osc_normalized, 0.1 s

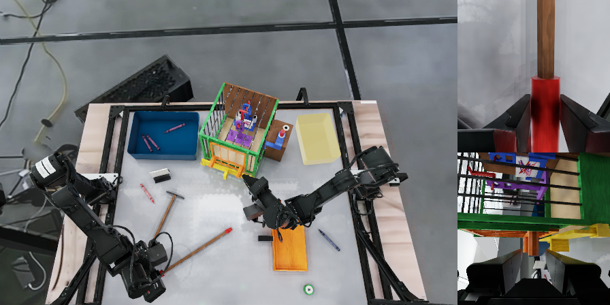R 18 -51 127, 76 63 -16, -6 -17 -98, 33. L -273 243 30, -26 -28 -92, -77 -52 38, 21. Camera -277 -1 1026, 40 1 -92, -1 -100 -1

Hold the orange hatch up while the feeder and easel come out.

[0.036, 0.031, -0.005, 0.005, 0.006, 0.003, 0.16, 0.000, 0.000, 0.000, 0.000, 0.000, 0.000, 1.00]
